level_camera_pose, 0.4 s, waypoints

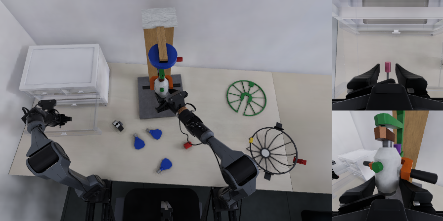R 0 836 426, -57 23 79, 82 12 56, 58. L -512 986 337, -2 97 25, 100 1 6, 40. Camera 1088, 2 93 37, 100 -2 0
R500709357443523579582512556058 L372747334498597525600501506040

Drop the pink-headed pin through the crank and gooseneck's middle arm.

R500709357443523579582512556047 L372747335498597526600501505000
